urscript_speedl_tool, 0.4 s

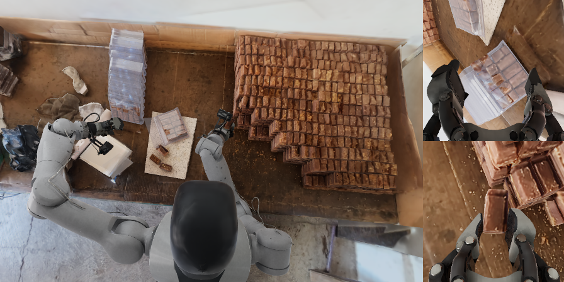R 82 1235 379, 40 64 65, 89 -9 -45, 32. L -448 1149 339, 64 72 26, -67 70 -27, 86. Camera 1290, 0 97 23, 100 0 0

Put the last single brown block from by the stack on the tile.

speedl(in_tool([-0.028, -0.057, -0.059, 0.50, 0.07, -0.42]), a=5) # right
rq_move(255) # right
speedl(in_tool([0.000, 0.000, 0.000, 0.00, 0.00, 0.00]), a=5) # left
rq_move(72) # left
